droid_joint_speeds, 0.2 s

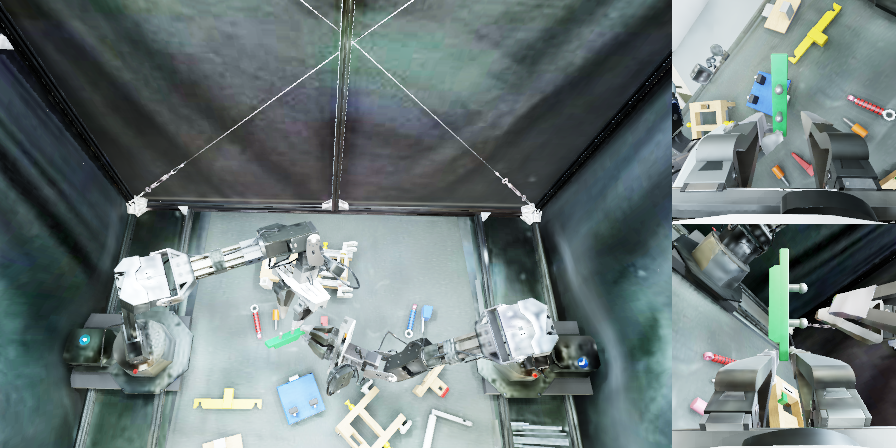R joints 9 19 32 -141 56 105, 23 71 170, 36 93 -5, 59 -19 79, 9. L joints 23 18 -11 -30 107 -20, 39 104 225, -59 18 -79, 67 65 -35, 33. Camera -215 28 1236, 44 -2 -90, 1 -100 3

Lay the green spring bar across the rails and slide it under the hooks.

[0.00, 0.00, 0.00, 0.00, 0.00, 0.00, 1.00, -0.07, -0.06, 0.25, -0.03, -0.19, -0.01, 0.45]
